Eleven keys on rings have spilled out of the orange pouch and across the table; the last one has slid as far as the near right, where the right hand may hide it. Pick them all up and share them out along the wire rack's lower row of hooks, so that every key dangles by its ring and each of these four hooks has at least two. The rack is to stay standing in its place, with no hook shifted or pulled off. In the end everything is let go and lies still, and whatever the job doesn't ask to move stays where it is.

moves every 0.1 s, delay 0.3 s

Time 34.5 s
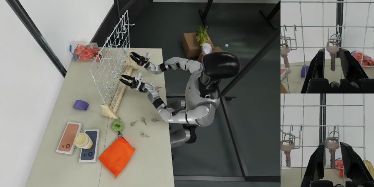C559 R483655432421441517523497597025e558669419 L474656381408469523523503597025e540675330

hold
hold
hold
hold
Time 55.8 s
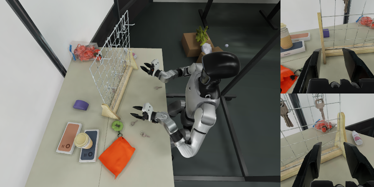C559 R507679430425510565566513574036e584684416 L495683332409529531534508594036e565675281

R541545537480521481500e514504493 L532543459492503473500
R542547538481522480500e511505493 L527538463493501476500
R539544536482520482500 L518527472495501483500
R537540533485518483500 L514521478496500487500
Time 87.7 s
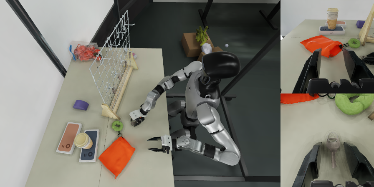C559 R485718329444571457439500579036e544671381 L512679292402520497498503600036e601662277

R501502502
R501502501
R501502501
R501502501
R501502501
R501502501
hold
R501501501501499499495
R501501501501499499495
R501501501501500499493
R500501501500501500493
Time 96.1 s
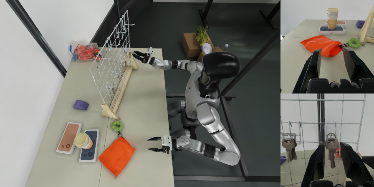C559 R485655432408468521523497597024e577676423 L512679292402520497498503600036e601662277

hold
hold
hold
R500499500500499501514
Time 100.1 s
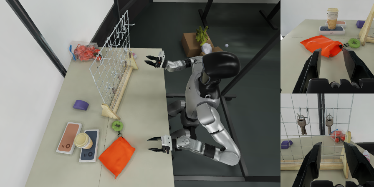C559 R506662427404484522523498597036e599670425 L512679292402520497498503600036e601662277

hold
hold
hold
hold
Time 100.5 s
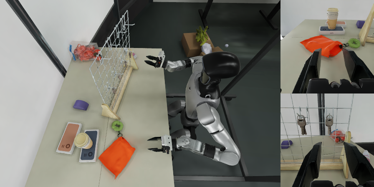C559 R506663427404484522523498597036e599670425 L512679292402520497498503600036e601662277

hold
hold
hold
hold
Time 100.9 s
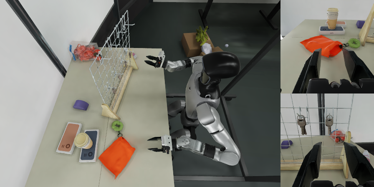C559 R506663427404484522523498597036e599670425 L512679292402520497498503600036e601662277

done
